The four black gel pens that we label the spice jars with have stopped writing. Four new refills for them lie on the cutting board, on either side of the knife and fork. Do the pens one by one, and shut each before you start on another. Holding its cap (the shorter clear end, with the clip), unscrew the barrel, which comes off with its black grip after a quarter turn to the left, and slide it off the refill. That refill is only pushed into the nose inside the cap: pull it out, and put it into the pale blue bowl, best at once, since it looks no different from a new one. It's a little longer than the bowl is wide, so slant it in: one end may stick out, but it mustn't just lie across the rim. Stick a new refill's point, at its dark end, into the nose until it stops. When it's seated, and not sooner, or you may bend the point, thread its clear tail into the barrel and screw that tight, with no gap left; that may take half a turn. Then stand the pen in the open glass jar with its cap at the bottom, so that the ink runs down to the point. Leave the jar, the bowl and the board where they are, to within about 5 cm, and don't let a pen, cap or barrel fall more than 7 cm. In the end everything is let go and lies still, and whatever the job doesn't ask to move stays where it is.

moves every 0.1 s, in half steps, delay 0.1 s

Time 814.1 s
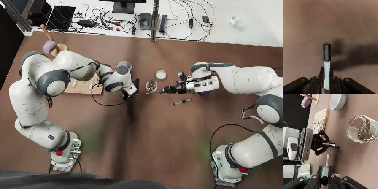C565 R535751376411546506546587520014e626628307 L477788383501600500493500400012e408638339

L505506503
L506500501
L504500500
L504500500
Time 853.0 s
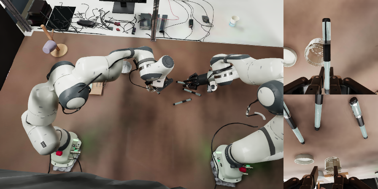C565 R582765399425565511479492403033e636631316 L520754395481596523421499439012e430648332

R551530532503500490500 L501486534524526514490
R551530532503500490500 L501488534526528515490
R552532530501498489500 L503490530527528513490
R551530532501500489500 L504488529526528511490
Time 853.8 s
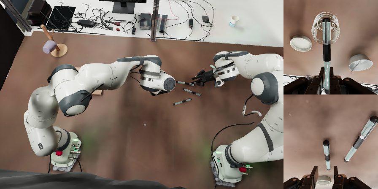C565 R603779412436575514478499402033e638638327 L522749406484576562403499476012e432646326

R502510501 L503484530528528503490
R500490500 L503486530529528501490
R500494496 L502490528530530499490
R500502496 L503502526523524498490
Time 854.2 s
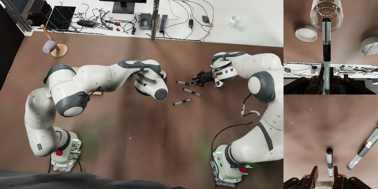C565 R603782413437576515478500402033e637640330 L523746411495564576400499494012e430644324

L503512526517516497490
L504526520509508500490
L503540508
L504544502
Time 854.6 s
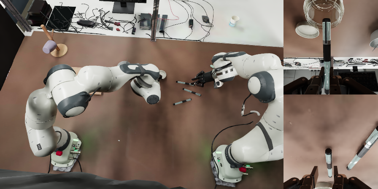C565 R603782412437576514478500402033e637640330 L524751415505555583400499507012e431645325

L504540502
L503538504
L501532503
L504524502
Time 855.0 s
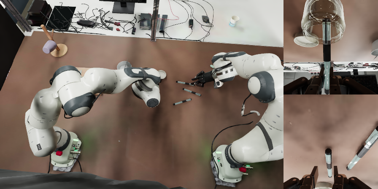C565 R603782412437576514478500402033e637640330 L524760414505555583400498507012e434649326

L503510504
L503508504
L500508504
L501514503
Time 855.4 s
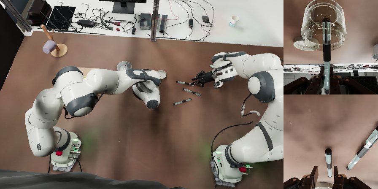C565 R603782412437576514478500402033e637640330 L524763414505555583400499507012e436651327

L501514503
L503512504
L501510503
L503506504
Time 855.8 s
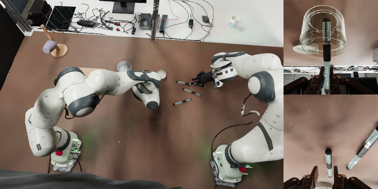C565 R603782412437576514478500402033e637640330 L524766413505555583400499507012e437652327

L502500505
L502496505
L502496505
L500498504
hold
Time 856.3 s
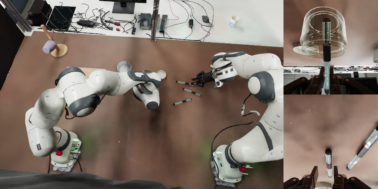C565 R603782412437576514478500402033e637640330 L524767413505555584400499507012e437653327

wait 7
R497508496
R496518494500498500500 L497500501
R495526493 L497500501500500500515
R495526497500498500500 L498500499500500500515
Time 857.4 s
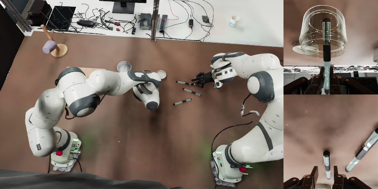C565 R603784411437576513479499402033e637641331 L524767414506554584400499507012e437653327

R497522501 L498500499500500500515
R499522502 L498500499500500500506
R499514502503500499468 L496490485
R498506504503500499468 L496482471
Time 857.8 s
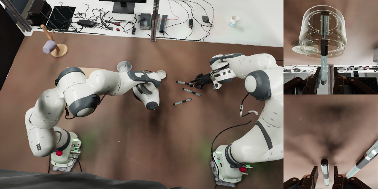C565 R602789411437577512480499402031e637644333 L524767413506554584400499507027e437652327

R498498504502502501471 L496476467494488499500
R499500502500502500480 L493478474487476500500
R500500500500500500487 L496480482479470501500
R500500500500500500487 L497480483478468500500
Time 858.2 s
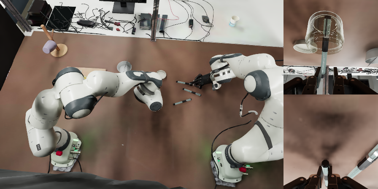C565 R602789411437577513480500402013e637644333 L523762408497559581400500496027e436650325

R496478498500500500487 L497482479478468500500
R494456495 L499484475479466498500
R475448483 L497488474478466496500
R457458470500498500490 L496486476478468496500
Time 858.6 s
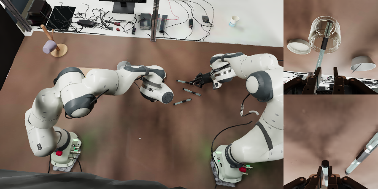C565 R601784411437576513480500402013e636641330 L522758403481571568404501472027e436651326

R446478464 L496486476479468494506
R448478470501498498490 L498488472477466493506
R451474469500496500490 L499492470478468491506
R451474469 L496492471480468490500
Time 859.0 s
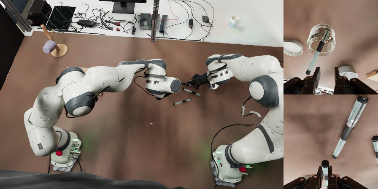C565 R590778404437577512482500402013e634636324 L521755398471581551414500450032e437652328

R451476469500498500490 L495492470481468488500
R449478468 L496492467482466487500
R449476468500498500490 L497492470483466485500
R449476468 L495492470483468485500
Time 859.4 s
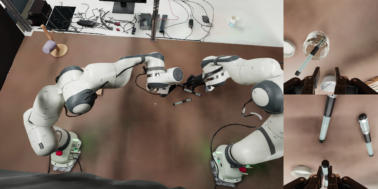C565 R580773398436576510484500401013e631632318 L520753392469589532429501430033e435652330

R450476471500498500490 L495490469486468484500
R449476468501496498490 L495490469486468484500
R449476468 L495492466487468482500
R449478468500498500490 L495492469487468480500
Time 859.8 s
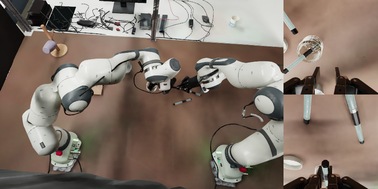C565 R570768392436576509487500401013e629630313 L519751387473594518445500416033e433650331

R449484468 L493492470490468479500
R449488468500498500490 L496492467490468479500
R445492468500496500490 L496500467492468480500
R443492467 L495506469493468479500
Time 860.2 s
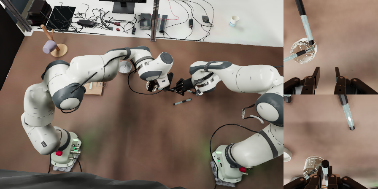C565 R558764384436576507489500401013e627628308 L518749381485599505471500404033e425643330

R445496471500498500490 L496520476496468478500
R447498471 L498526486497470479500
R466498483 L499518493497484487500
R471496490500500500490 L502506496497496496500
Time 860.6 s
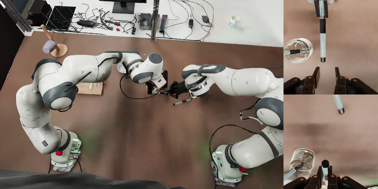C565 R547763378436576506491500400013e624628306 L518753377499600501493501400033e420638329

R471492495 L503494495
R463490493500498500490 L502496496
R474494494
R483494498
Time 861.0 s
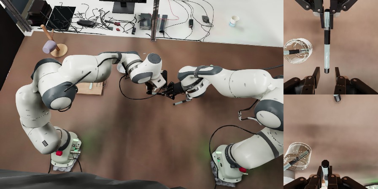C565 R541762376436576505492500400013e623628305 L518753377499600500493500400033e420638329

R486492502
R484492501500498500490
R485494499
R488494501
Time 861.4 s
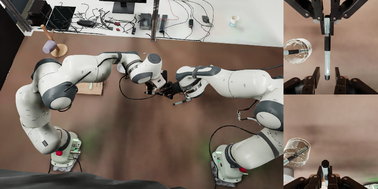C565 R538760376436576505493500400013e622628305 L518753377500600500494500400033e420638329

R488494501
R487494500
R491498500
hold
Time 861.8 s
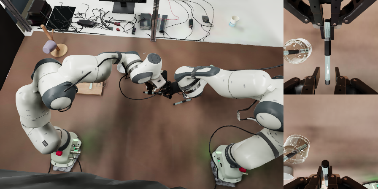C565 R535759376436576505493500400013e622628305 L518753377500600500493500400033e420638329

hold
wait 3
L502514501500502500500
L504530502501504498500
L505536503
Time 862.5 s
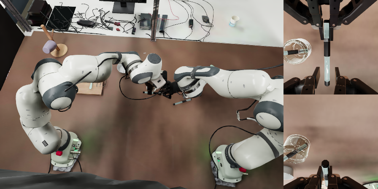C565 R535759376436576505493500400013e622628305 L518755377500600499492499400033e420639329

L501532503
L499512502502500501468
L499502502502500501468
L501498503502500501470
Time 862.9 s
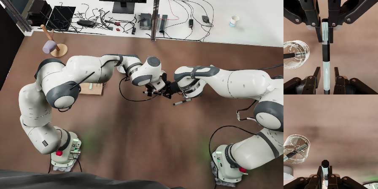C565 R535759376436576505493500400013e622628305 L518760377500600499491499400025e421640331

L499500502502500501481
L500500500502500501488
L500500500500500500489
R502500501500498500519 L500500500500500500489
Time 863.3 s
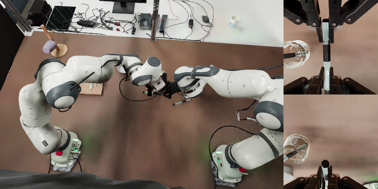C565 R535759376436576505493500400013e622628305 L518760377500600500491500400012e421640330

R502500501500498500519
R498492499499500511519 L500500500500498487490
R495486497500500522511 L502500501498498472490
R496480503503500530500 L494500499497500465490
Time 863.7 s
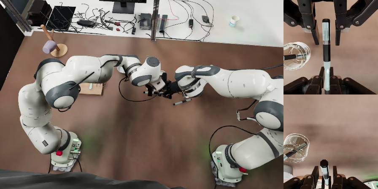C565 R534758376432574504493500400031e622628305 L520760377506600500492500400012e420640330

R499480502504500529500 L492500498496500467490
R496480498503498526500 L500500496497500470490
R496482496504498524500 L500500496496500471490
R498486499502500519500 L497498496499500479490
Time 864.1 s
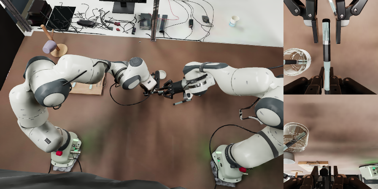C565 R533754376419559505494500400032e624628307 L519760377528596498493500400012e413635330

R499488502502500519500 L499496497499500479490
R494486499501500521500 L502496496499498475490
R497488501502500519500 L498500499497500479490
R503498499503500508500 L493502501500500491490
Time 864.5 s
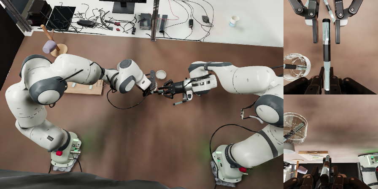C565 R532751376413548505494499400032e626628308 L520759377542591497494500400012e410634331

L505496498
R496496498 L505496498
hold
L496500503
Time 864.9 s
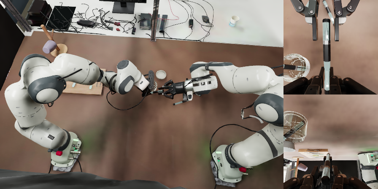C565 R533751376411545505494500400032e626629309 L519759377545589497494500400012e408634332

hold
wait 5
R503500499500500500493
R505500498500500500493
R504500500500500500470
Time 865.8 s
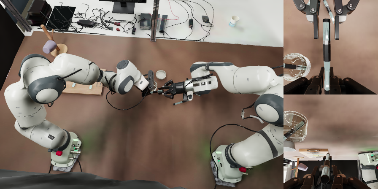C565 R533751376411545506494500400028e626629308 L519759377545589497494500400012e408634332

R500500500500500500475
R498500499500500500478
R498500499500500500486
R500500500500500500487
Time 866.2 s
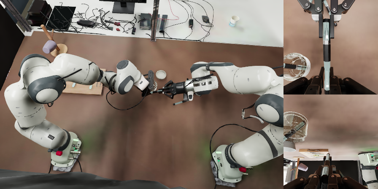C565 R534751376411546506493500400014e626628308 L519759377545589497494500400012e408634332

R500500500500500500487
R500500500528484498490
R500500500555470496490
R500500500576460495490 L499500502
R498500499589454495490
R499500497594452495490 L499500502
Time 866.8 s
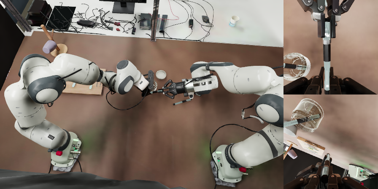C565 R534751376411546506513537408014e626628308 L519759377545589497494500400012e408634332

R499500497594452495490 L499500502
R499500497595450494490 L499500502
R499502497597450495490 L497502501
R500502496588454495490
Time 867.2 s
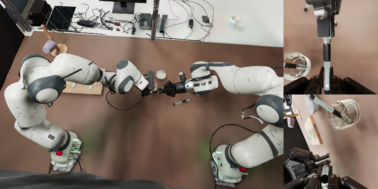C565 R534751377411546506542586472014e626628308 L519760377545589497494500400012e408634332

R500502496580458495490
R499502497541478498490 L488506501
R501502498506496501490 L477512502
L456522503
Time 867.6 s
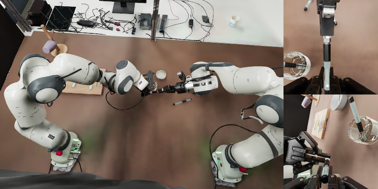C565 R533751377411546506546587520014e626628307 L518760377545589497494500400012e408634332

L445528504
L436530502
L436532499
L436532499
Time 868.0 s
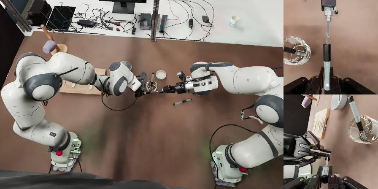C565 R534751376411545505545587520014e626628308 L506766378545589497494500400012e404633334

L437532500
L439534501500500513490
L439536501502500528490
L442536500503500539490
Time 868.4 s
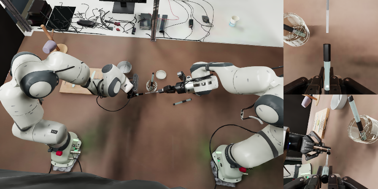C565 R534751376411545505545587520014e626628308 L493773379540592498494500400012e401633335

L441536502502500541490
L461528507501500525490
L471524508503500521490
L467528499501500525490
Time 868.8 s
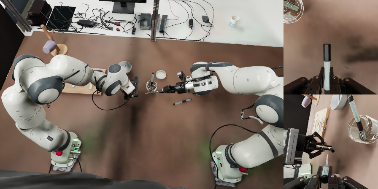C565 R534751376411545505545587520014e626628308 L484779379519598499493500400012e407633330

L463530502502500528490
L483516507502500514490
L487518504501500507490
L489522499500500504490
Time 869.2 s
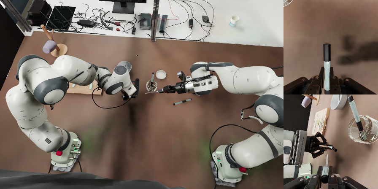C565 R534751376411545505545587520014e626628308 L479783380506600500493500400012e410634331

L490524497499498506490
L493518501
L495514502502500505490
L493516501
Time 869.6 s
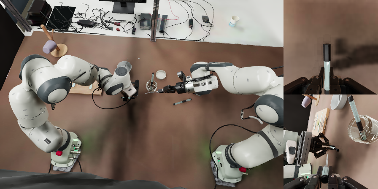C565 R534751376411545505545587520014e626628308 L477787379503600499494500400012e411636332

L493518501500500504490
L493516501
L494508504
hold
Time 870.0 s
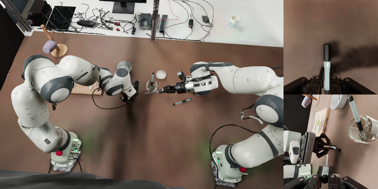C565 R534751376411545505545587520014e626628308 L476790380501600500494500400012e413637333

hold
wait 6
L500500500501500503516
L500500500502500501516
L502500501500500500516
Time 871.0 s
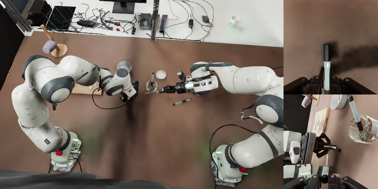C565 R534751376411545505545587520014e626628308 L476790380500600500493500400012e413637333

L499500502500500500508
L507480499499500493500
L520456496500500487500
L537448494499500484500
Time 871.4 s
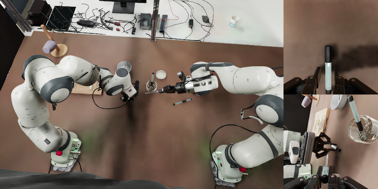C565 R534751376411545505545587520014e626628308 L477788380503600500494500400028e412636333

L548456493498500486500
L565470490496502485500
L564470496497500483500
L561470499497500483500
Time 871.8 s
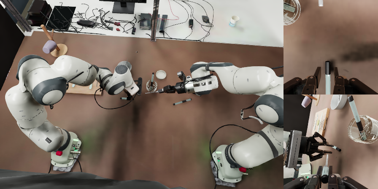C565 R534751376411545505545587520014e626628308 L488779379514599499493500400028e409634330

L563470495499500484500
L566468493499500484500
L563466495499500484500
L560464496496500485500
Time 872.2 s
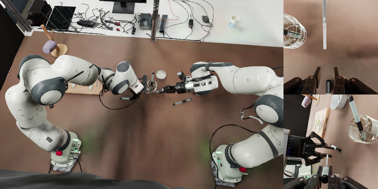C565 R534751376411545505545587520014e626628308 L500773378524597499494501400028e410634331

L562464497498500486500
L567460495499502484500
L570456495499500484500
L560460496497500483500
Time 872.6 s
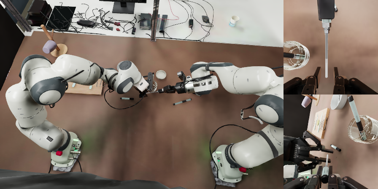C565 R534751376411545505545587520014e626628308 L513765377535594498493501400028e410634331

L550466498499500484500
L525486499498500490500
L507498499
hold
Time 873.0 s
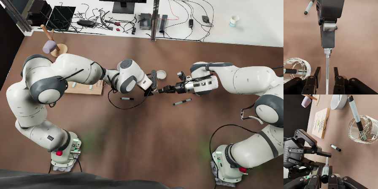C565 R534751376411545505545587520014e626628308 L523758377544590498494500400028e410635332

hold
hold
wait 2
L500500500502504501483
L500500500502506501483
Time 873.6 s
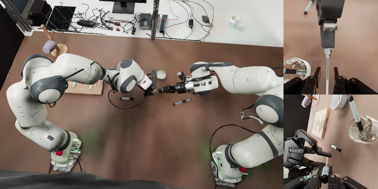C565 R534751376411545505545587520014e626628308 L523758377544590497493500400027e410635332

L500500500502502501474
L500500500502502501485
L500500500502500501489
L500500500500500500495
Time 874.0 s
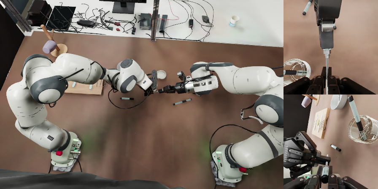C565 R534751376411545505545587520014e626628308 L523758376544590497491501400005e410635332

L488506501
L477512502
L462518504
L458518504
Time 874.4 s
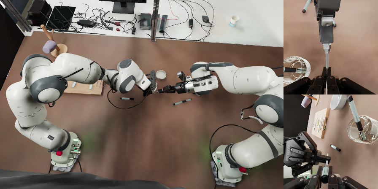C565 R534751376411545505546587520014e626628308 L520760377544590497491500400004e409635333

L446522505502504501497
L439526505501506503497
L441522520502518510497
L451512536504528515497
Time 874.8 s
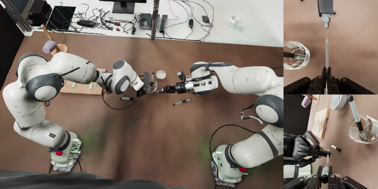C565 R533751376411545505545587520014e626628308 L511764378542590496489501401003e406634334

L462502553502530519497
L470498561504530518497
L473500563504530518497
L474500561505530516497
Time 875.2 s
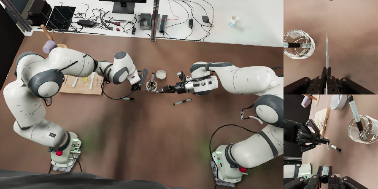C565 R534751376411545505545587520014e626628308 L501766389529595491465501406003e404636337

L473500563507530517497
L473500563507530517497
L473500563510532516497
L473498563510532516497
